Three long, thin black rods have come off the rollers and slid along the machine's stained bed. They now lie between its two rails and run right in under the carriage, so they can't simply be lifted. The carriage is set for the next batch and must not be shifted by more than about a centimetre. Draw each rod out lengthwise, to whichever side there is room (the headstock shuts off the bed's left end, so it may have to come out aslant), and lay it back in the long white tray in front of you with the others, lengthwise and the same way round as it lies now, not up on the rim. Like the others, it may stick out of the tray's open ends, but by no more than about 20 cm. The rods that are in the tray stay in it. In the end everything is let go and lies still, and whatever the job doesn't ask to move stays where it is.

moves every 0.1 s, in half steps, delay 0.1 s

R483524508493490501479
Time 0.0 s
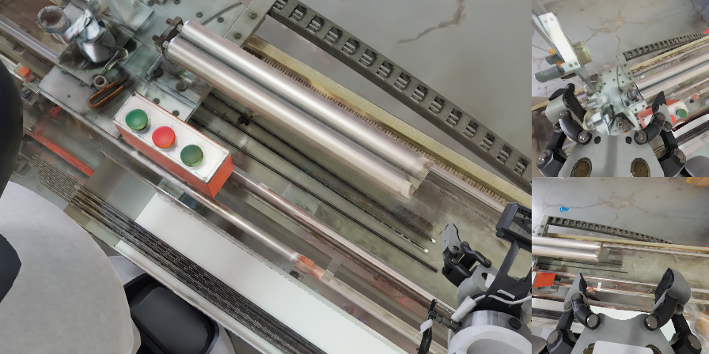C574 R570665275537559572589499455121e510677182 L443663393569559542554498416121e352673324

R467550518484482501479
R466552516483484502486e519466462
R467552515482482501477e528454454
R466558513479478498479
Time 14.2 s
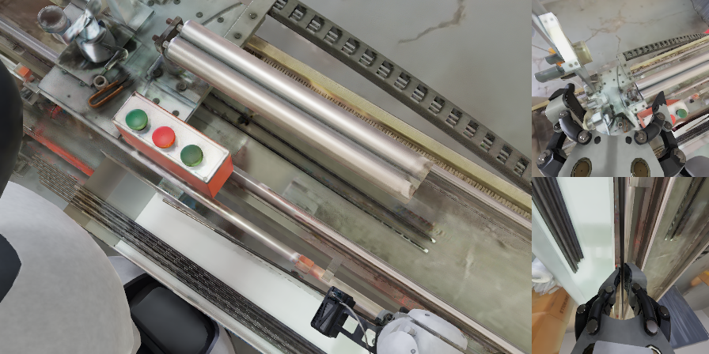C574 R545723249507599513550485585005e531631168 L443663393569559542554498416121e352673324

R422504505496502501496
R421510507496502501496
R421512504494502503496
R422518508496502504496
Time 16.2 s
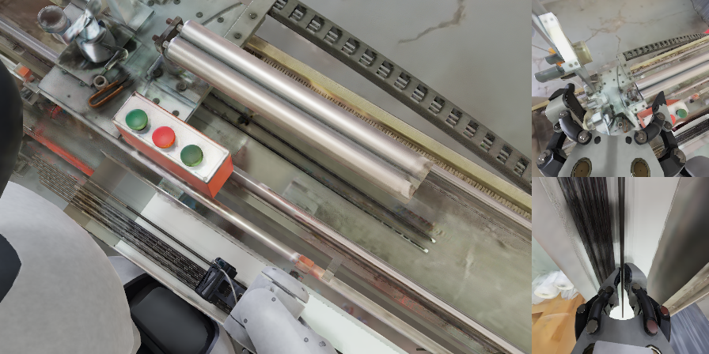C574 R501739258504600505556493583005e536651191 L443663393569559542554498416121e352673324

R496510501
R494508503
R496506501
R499502499
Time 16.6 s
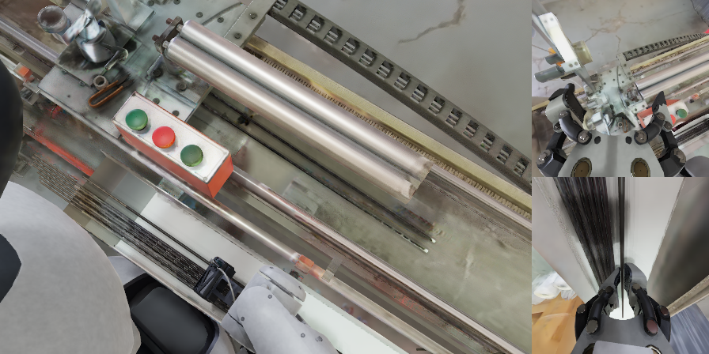C574 R500740259504600505556493583005e536651193 L443663393569559542554498416121e352673324

R500502497
hold
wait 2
R499502499500500500514
R499500499500500500505
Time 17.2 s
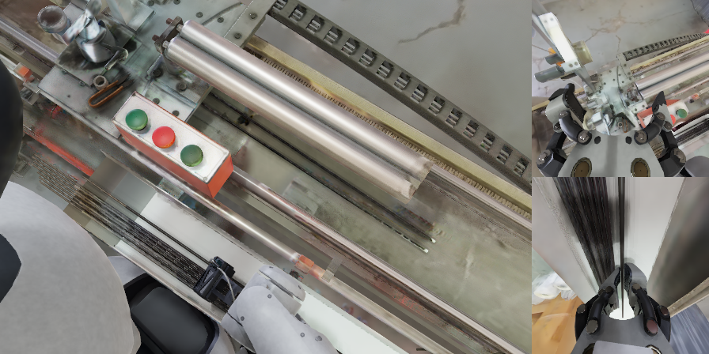C574 R500740259504600505556493583006e536651193 L443663393569559542554498416121e352673324

hold
hold
hold
hold
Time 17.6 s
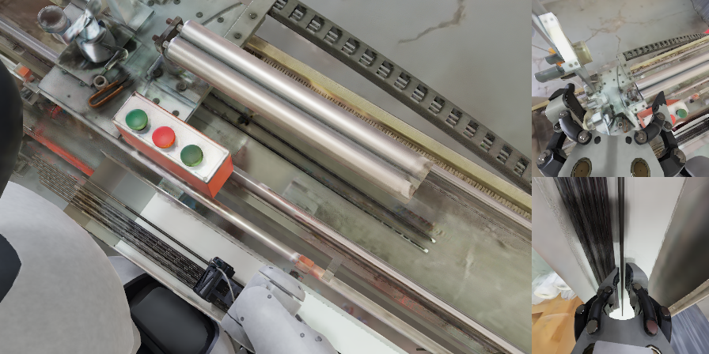C574 R500740259504600505556493583009e536650193 L443663393569559542554498416121e352673324

hold
R498458507
R495416515
R510422548509500495509
R520452567512500492509
R520468567510500493506
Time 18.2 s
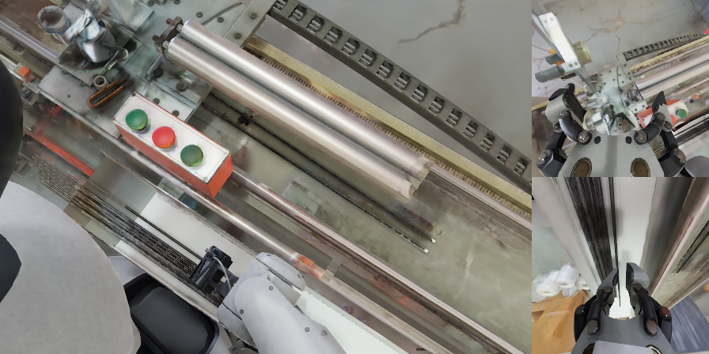C574 R500728263505600506556492583014e538648195 L443663393569559542554498416121e352673324

R524484571511500495500
R528498573511500495500e509490547
R527504571510500493500e507490548
R530510569510500493500
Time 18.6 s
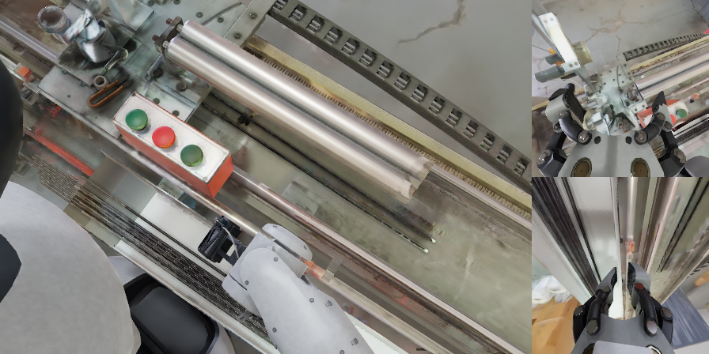C574 R505726277509599513556484581017e539648202 L443663393569559542554498416121e352673324

R528520570511500495500
R528524564510500493500
R525528561509502495500
R524534560507502496500
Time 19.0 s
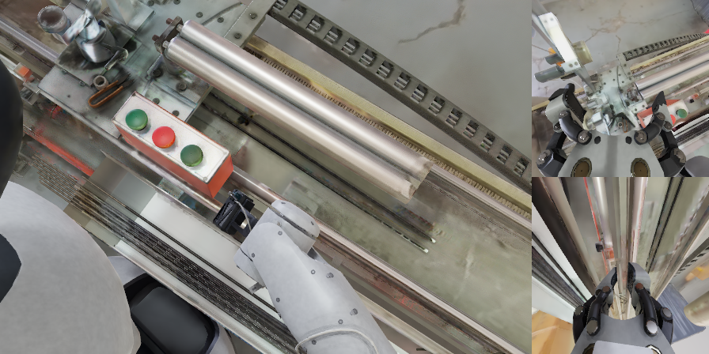C574 R511730290514597521555475579017e539649210 L443663393569559542554498416121e352673324

R524536557507502496500
R521538557510502496500
R523540559510502496500
R523540553507504496500
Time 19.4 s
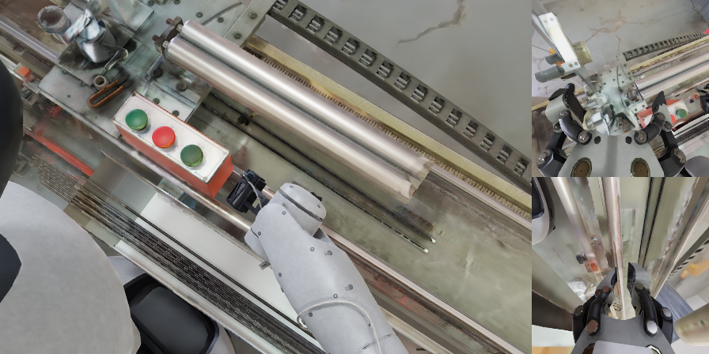C574 R517737302517595527556468577017e536653217 L443663393569559542554498416121e352673324

R521540554507504496500
R517542558507504496500
R516544557507504496500
R509544558507504496500
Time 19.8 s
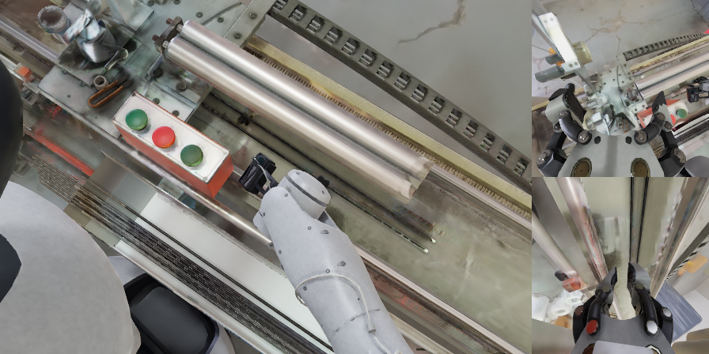C574 R522745313521593532557462573017e533657224 L443663393569559542554498416121e352673324

R504544560507504496500
R497542561507502496500
R475530557503498494500
R458520551499496496500
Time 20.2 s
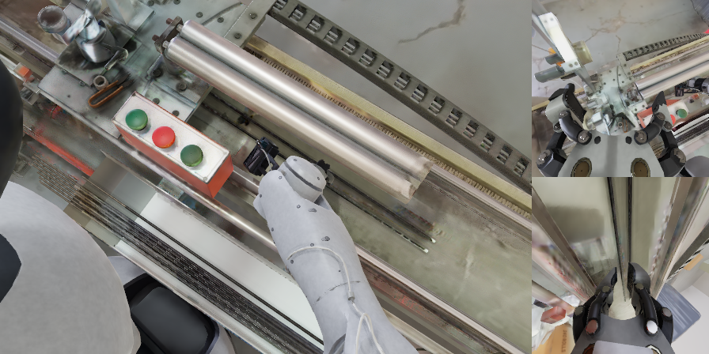C574 R523753324525590535557457570017e526661234 L443663393569559542554498416121e352673324

R454512547499494499500
R468510533
R475514523499496499500e470516523
R478518518497496500500
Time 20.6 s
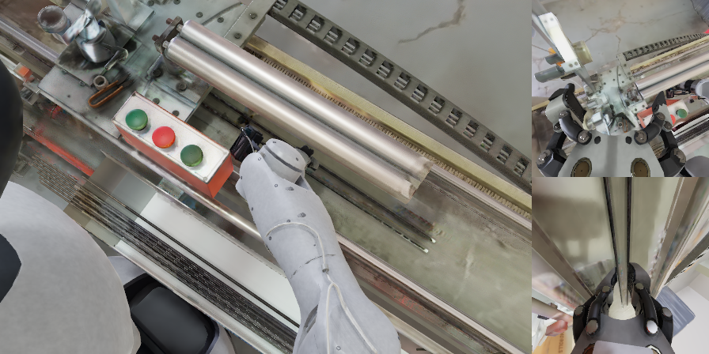C574 R516756332526590535555456572017e520663242 L443663393569559542554498416121e352673324

R480518514496498501500
R484512512
R486510511499498501500
R488510508
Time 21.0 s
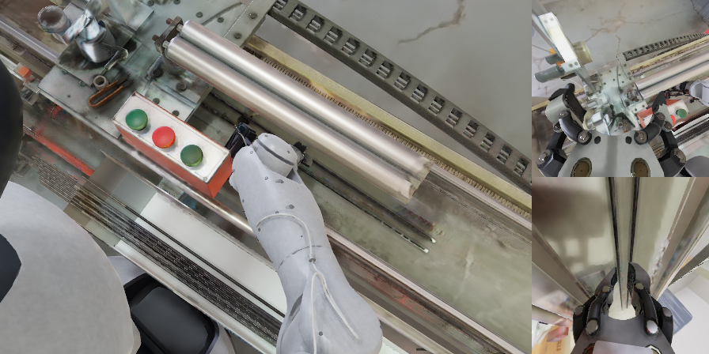C574 R513759334525591534554458573017e515665245 L443663393569559542554498416121e352673324

R490510507497498503500
R490510507
R488508508
R491506505497498500500
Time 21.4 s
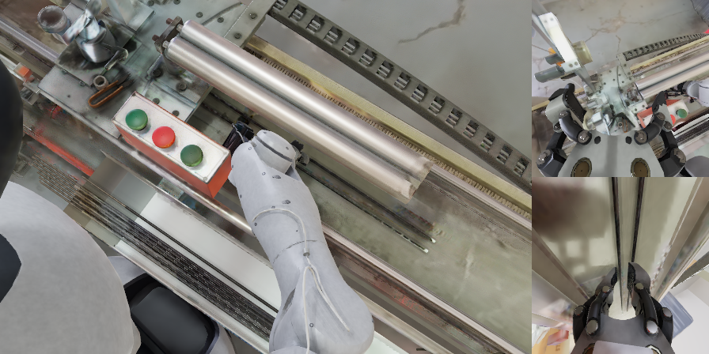C574 R512761335524591533554460574017e513666247 L443663393569559542554498416121e352673324

R494504503
R497500503
hold
hold
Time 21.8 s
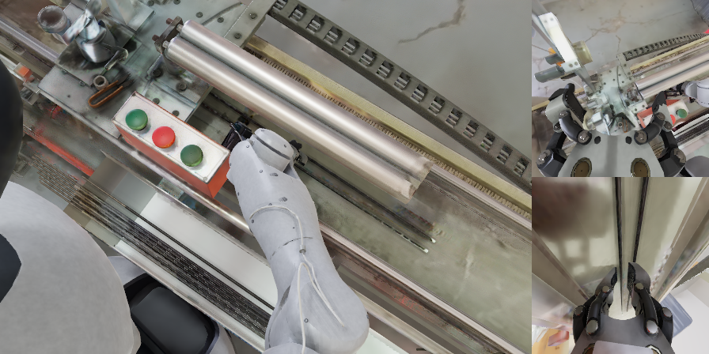C574 R511761336524592532553460575017e512666248 L443663393569559542554498416121e352673324

hold
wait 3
R499506501499500501500
R497510500496500504500
R497510500
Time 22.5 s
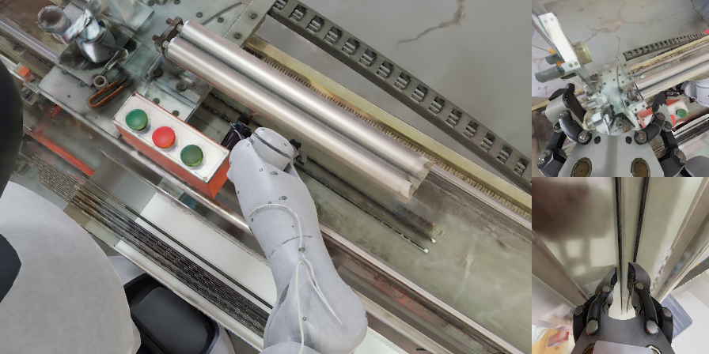C574 R511762336523592531553462576017e511666249 L443663393569559542554498416121e352673324

R500508503497502503493
R500510503496500504493
R500510503497500503494
R501508501
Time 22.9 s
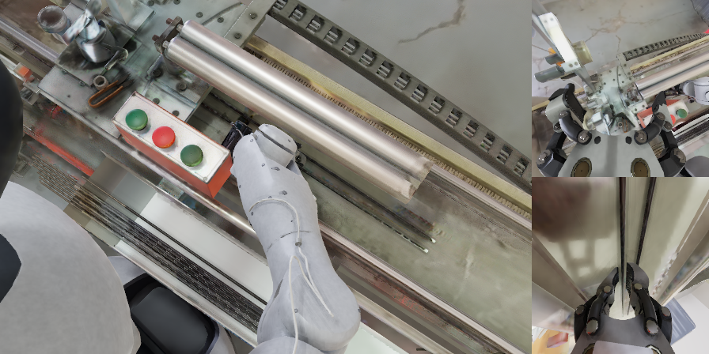C574 R511764336521594528554465577011e509666250 L443663393569559542554498416121e352673324

R499506499499502501490
R499504496499500501491
R500502497
R500502497
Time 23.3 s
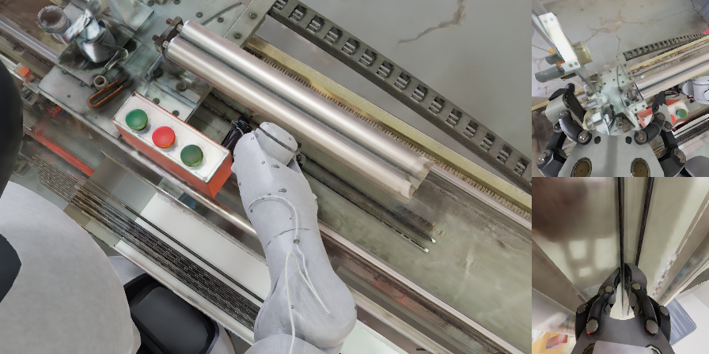C574 R511764337520594528554465577005e509666251 L443663393569559542554498416121e352673324

R500502497
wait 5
R517494486503502497496
R536488474506502497496
R557484462506500497496
R567482461
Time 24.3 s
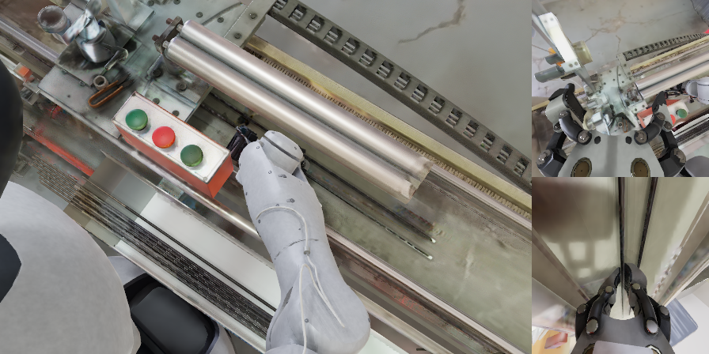C574 R514764332520593530554464576005e513666246 L443663393569559542554498416121e352673324

R569484459504500496496
R546488476
R544490474
R549488470
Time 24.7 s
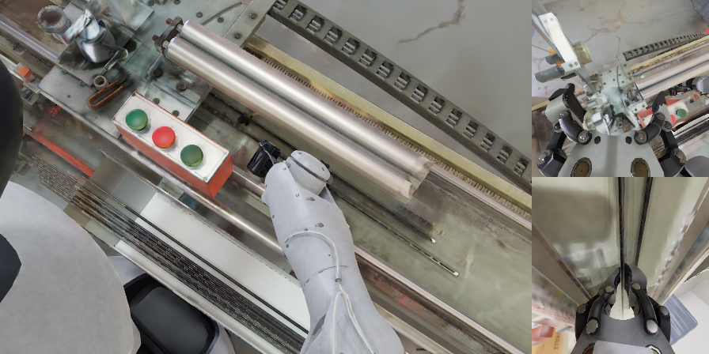C574 R525762325521593531554462575005e522664238 L443663393569559542554498416121e352673324

R567490458
R547492474
R544492474
R549490470
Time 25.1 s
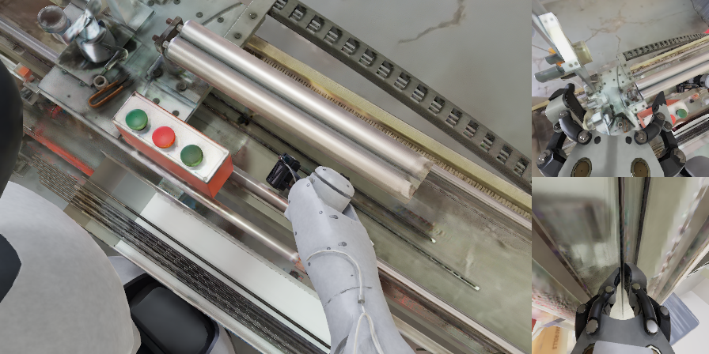C574 R534761318521593531554462575005e527661231 L443663393569559542554498416121e352673324

R567490458
R549492473499500499496e513496471
R544492474e509498472
R549490470
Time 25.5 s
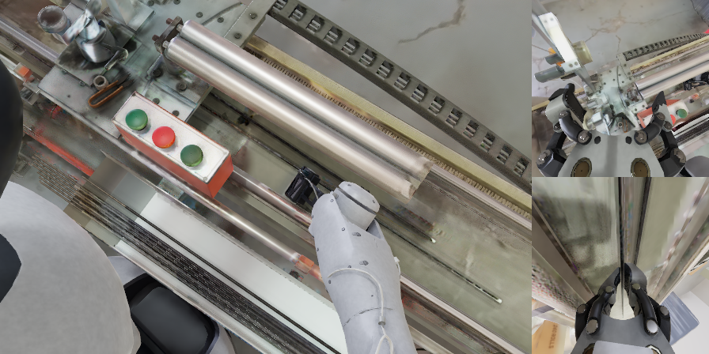C574 R543760311521593531553463576005e531659225 L443663393569559542554498416121e352673324

R565490458
R546490476
R544490474
R550490469
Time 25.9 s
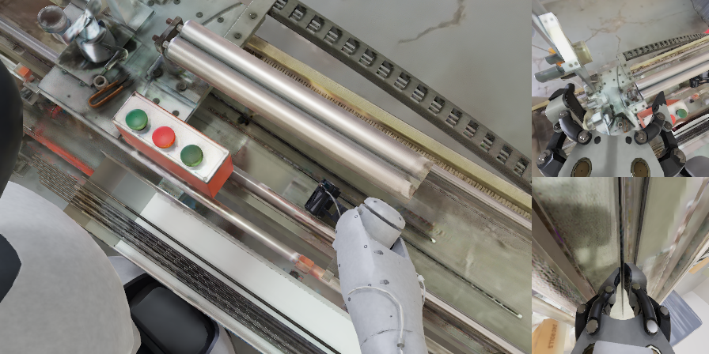C574 R552760304521593531554463576005e533658219 L443663393569559542554498416121e352673324

R569490456
R547492474
R546492473500498497496
R550490469
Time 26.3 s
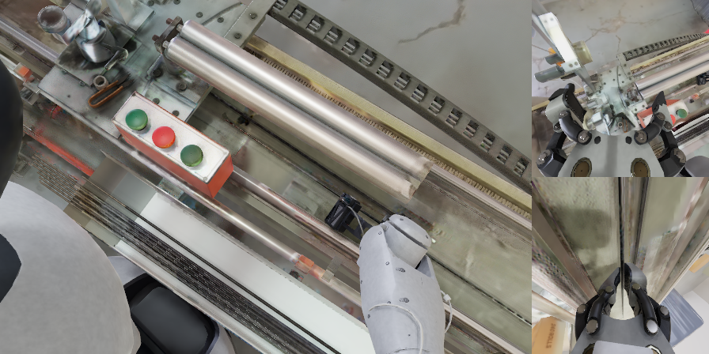C574 R561759297520593531553463576005e536655214 L443663393569559542554498416121e352673324

R567490458
R550490471
R537492481
R532492484
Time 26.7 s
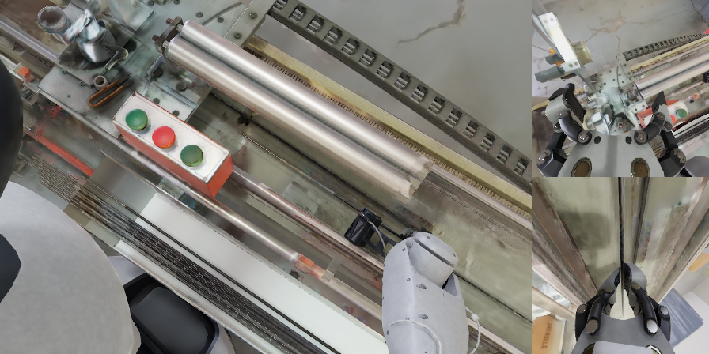C574 R570758290520593531553463576005e537653210 L443663393569559542554498416121e352673324

R534492481
R530492485
R524492491
R521494493
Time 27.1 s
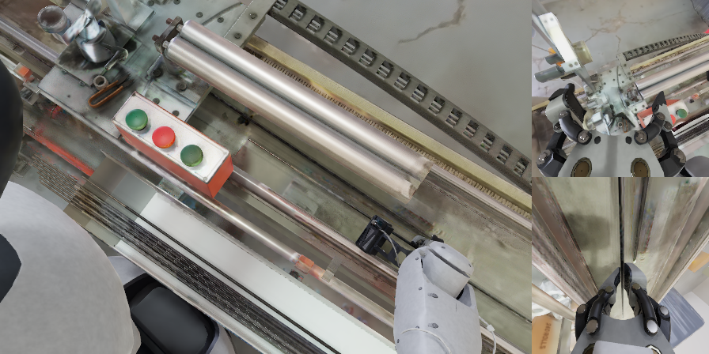C574 R575758287520593531553463576005e538652208 L443663393569559542554498416121e352673324

R517494495
R516494496499498499496
R516494496
R517494498e497504494
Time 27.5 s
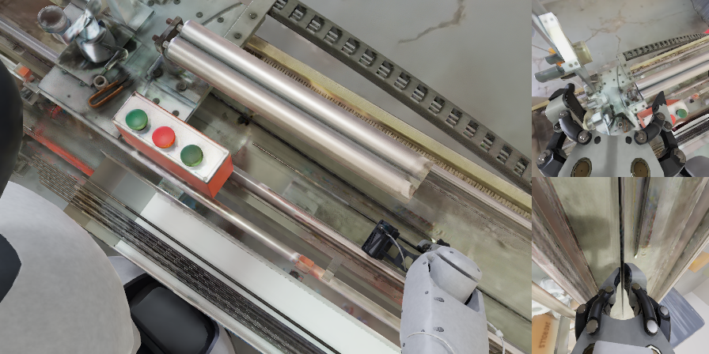C574 R578758285520593530553464577005e538651208 L443663393569559542554498416121e352673324

R513494499e497506494
R508494500
R504496504
R504496507
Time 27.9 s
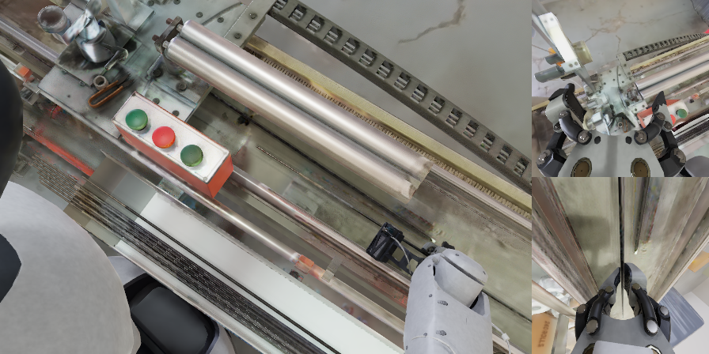C574 R579757283520593530552464577005e538652207 L443663393569559542554498416121e352673324

R503496506
R501494507
R501496507
R503496506
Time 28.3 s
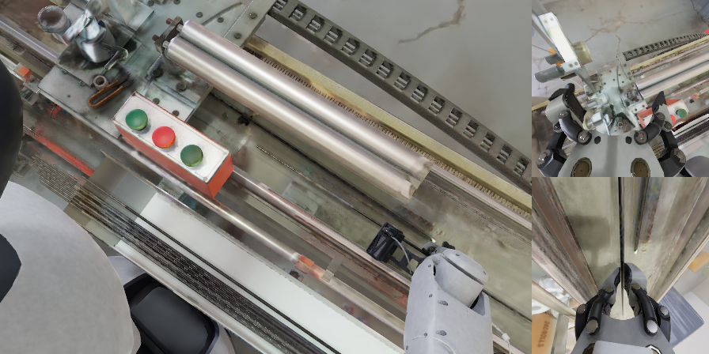C574 R579757283520593530552464577005e538652207 L443663393569559542554498416121e352673324

R501498504
hold
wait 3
R501472463497498503496
R502444426494498506496
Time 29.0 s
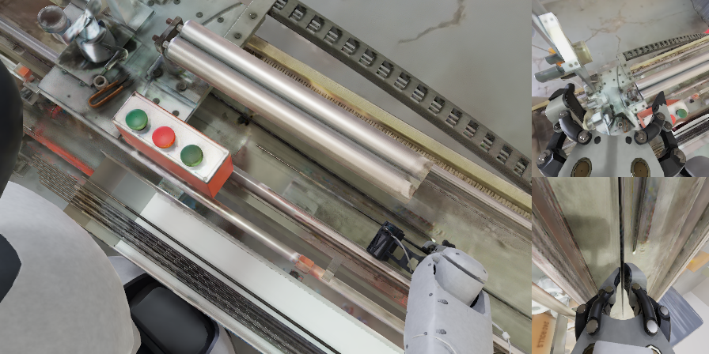C574 R579756283520593530552464578005e538651205 L443663393569559542554498416121e352673324

R507430403494498506496
R501430402494498506496
R482430406494496506496
R471432409493494507496
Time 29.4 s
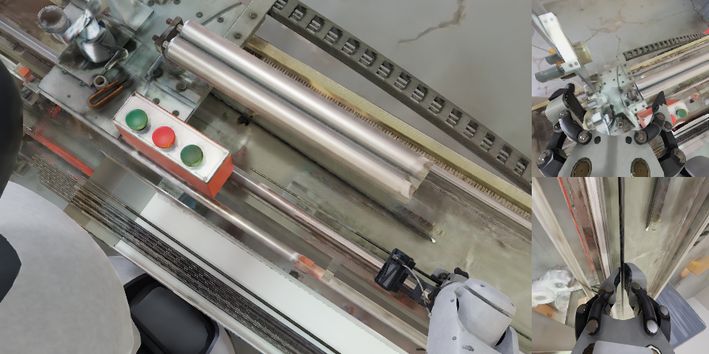C574 R578743267515595527551469580005e539641190 L443663393569559542554498416121e352673324

R452434415493494507496
R441436426494496506496
R433450450493498504496
R436462470494500503496
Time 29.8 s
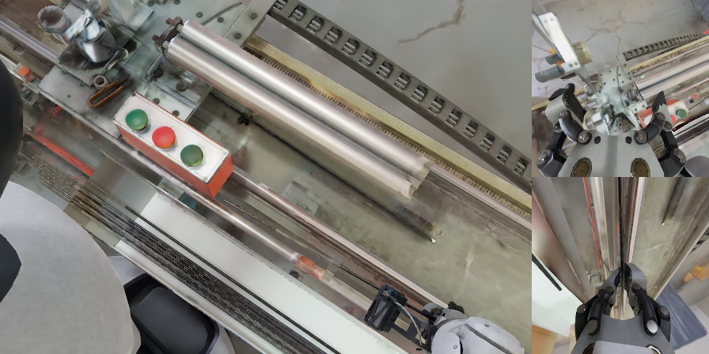C574 R568731252510597522549476584005e535633174 L443663393569559542554498416121e352673324

R433468481494500503496
R459482486
R455486496
R441486499496502501496
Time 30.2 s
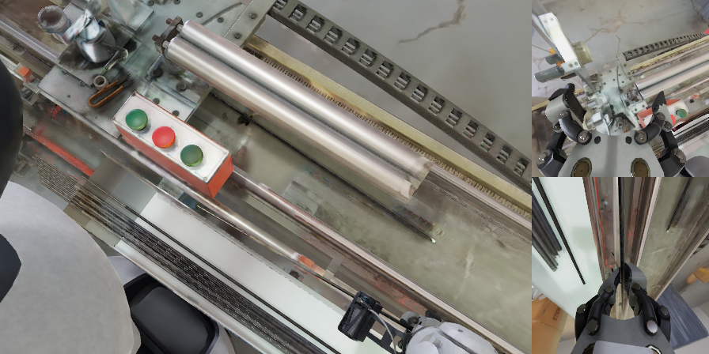C574 R557726249509598519550479584005e532630168 L443663393569559542554498416121e352673324

R422486500494502503496
R452492499
R449498502497500500496
R439500503494504500496
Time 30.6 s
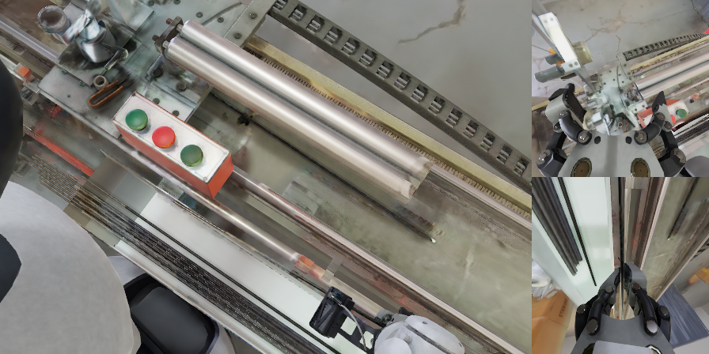C574 R547723249510598517551481584005e531629167 L443663393569559542554498416121e352673324

R416502508494502503496
R448502506
R445508506497498503496
R438510507496502501496
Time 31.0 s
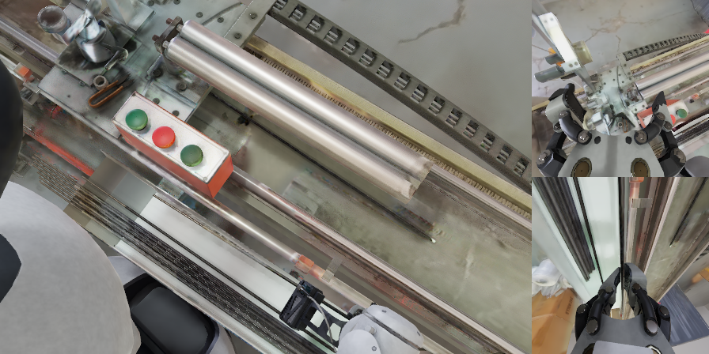C574 R536723251510598514553483583005e532631169 L443663393569559542554498416121e352673324

R416514514496500504496
R445510509
R446514510496498504496
R440520513
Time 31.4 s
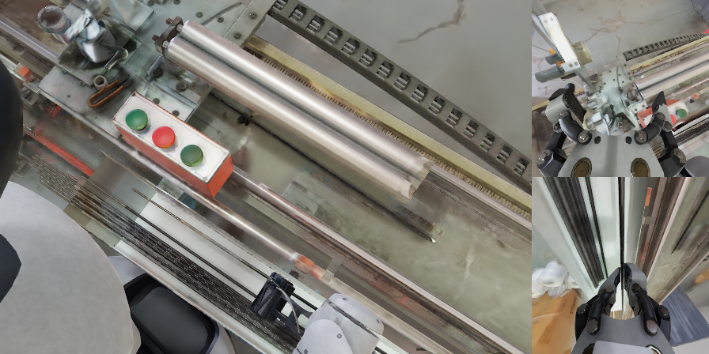C574 R525725253510599512554485583005e535634174 L443663393569559542554498416121e352673324

R422524519497498506496
R447516509
R450520512
R443530516497502503496
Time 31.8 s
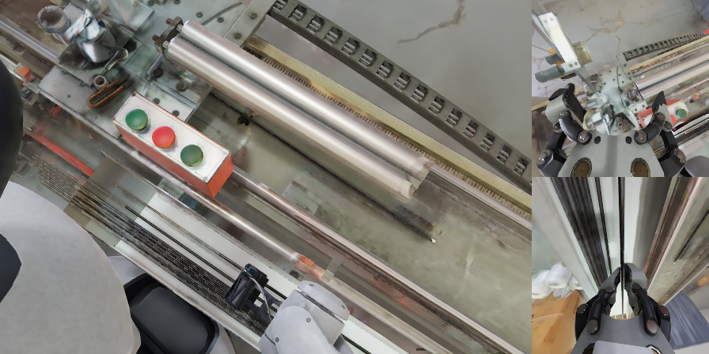C574 R514728256508599511555486583005e537639182 L443663393569559542554498416121e352673324

R432534518
R453524512e498536532
R466522511e497530525
R473524512
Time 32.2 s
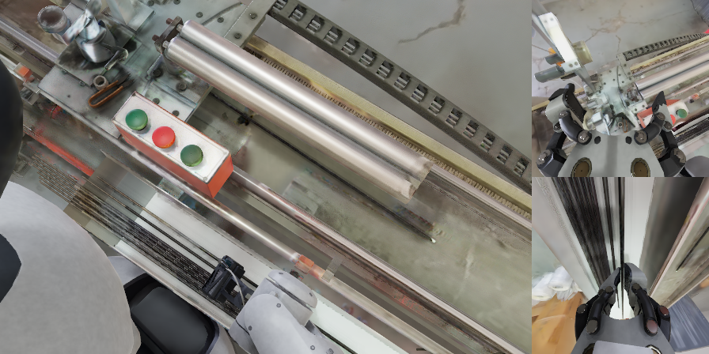C574 R505733260507599510556488582005e538645189 L443663393569559542554498416121e352673324

R470524512
R474522508
R480516505
R486514502
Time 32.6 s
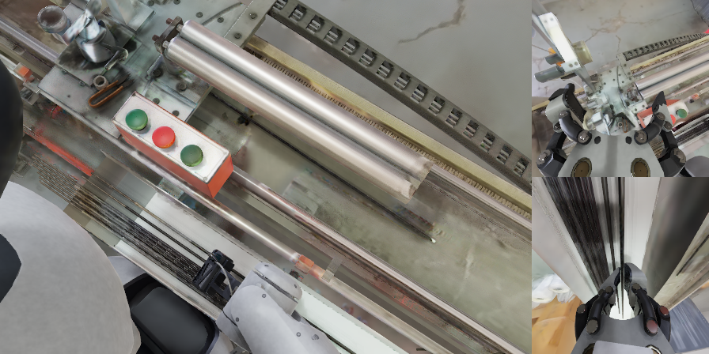C574 R500737263507599510556488582005e537650194 L443663393569559542554498416121e352673324

R487512501
R487510501
R489508500
R492510500e504496516
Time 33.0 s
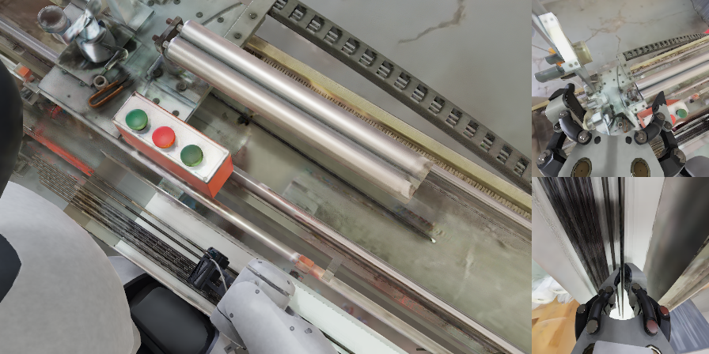C574 R498738264507599510555488582005e537651197 L443663393569559542554498416121e352673324

R493512498e504494516
R494508500
R496506498
R497504497
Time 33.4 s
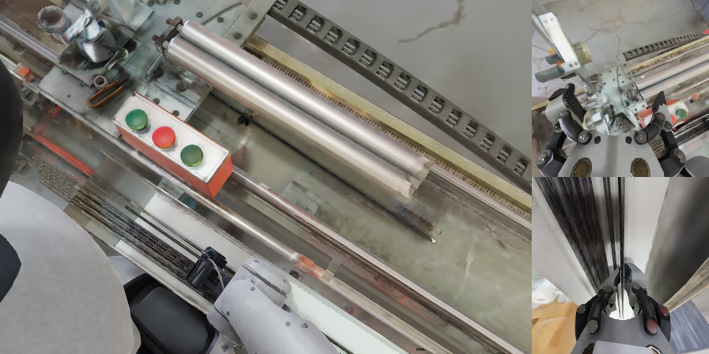C574 R498740264507599510555488582005e537651199 L443663393569559542554498416121e352673324

R499502496
R499502496
R497502497
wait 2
R499500499500500500514
R499500499500500500505
hold
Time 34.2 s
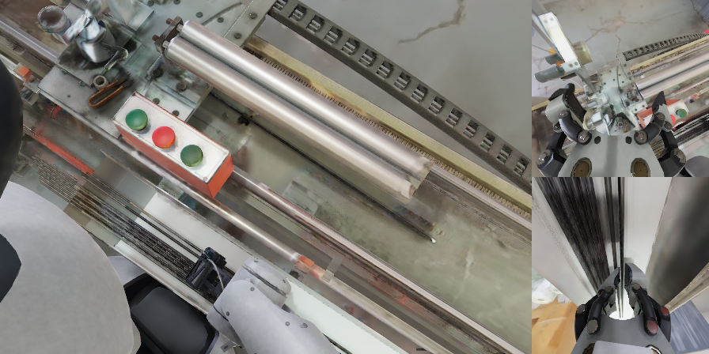C574 R497740264507599510555488582009e537651199 L443663393569559542554498416121e352673324

hold
hold
hold
hold
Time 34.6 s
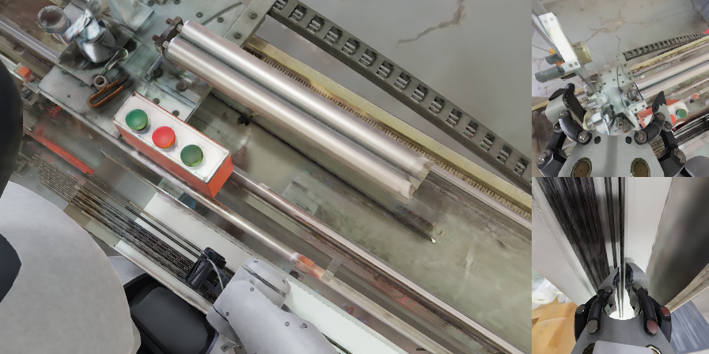C574 R497740264507599510555488582009e537651199 L443663393569559542554498416121e352673324

R500456508
R500410517501500499500
R516418548510500496509
R531452564514502495509
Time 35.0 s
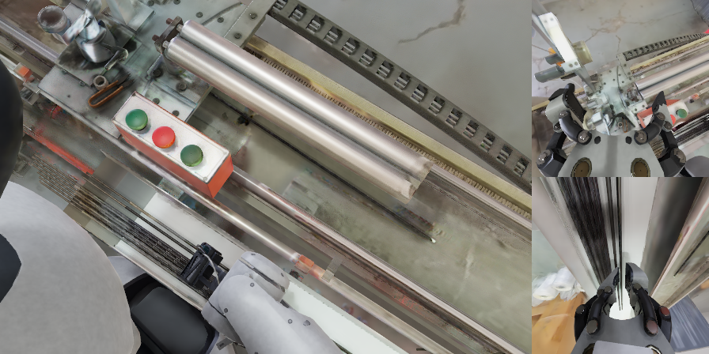C574 R497731266507599510556488582010e538649200 L443663393569559542554498416121e352673324

R537470567513502493506
R522482543507500496500
R523498544507502496500e506486527
R531510556510502496500e505490531
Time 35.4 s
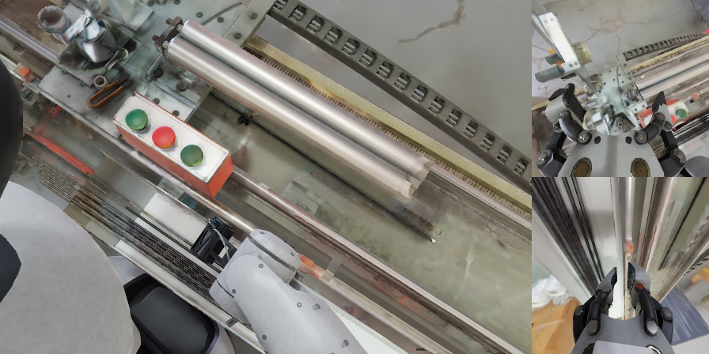C574 R502726276511598517556480580017e539647203 L443663393569559542554498416121e352673324

R539512567512502492500
R526508542506502494500
R520514542507502496500
R527522554510502496500
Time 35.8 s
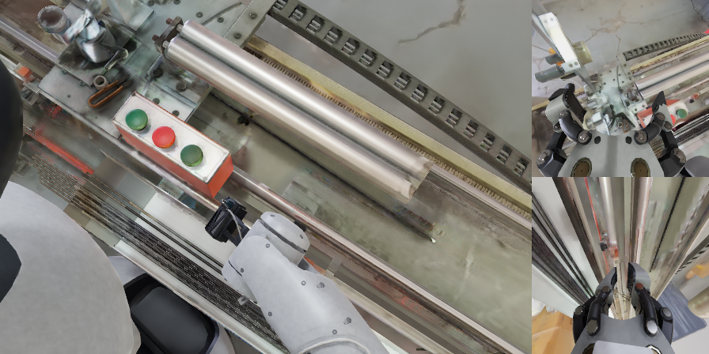C574 R508728286515596522556473578017e540647209 L443663393569559542554498416121e352673324

R534530562511502495500
R522520540507500496500
R519522537504502496500
R523528550509502495500
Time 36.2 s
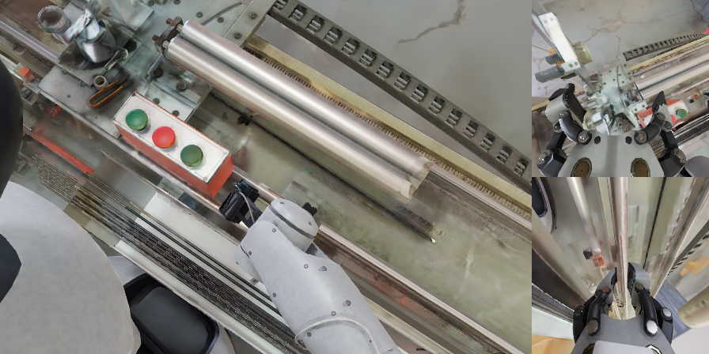C574 R514732296519594528556466576017e539649213 L443663393569559542554498416121e352673324

R530534560510502493500
R518524536504502496500
R516524537506502497500
R520530553509500495500
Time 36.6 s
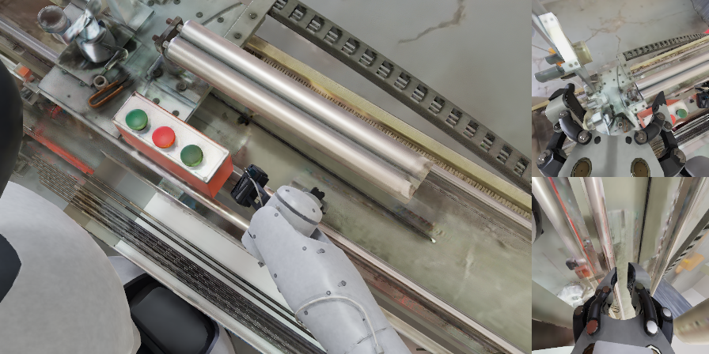C574 R519737305522592533556460573017e537652219 L443663393569559542554498416121e352673324

R525536559507502493500
R512524538
R509524541506500497500
R510532557509500495500
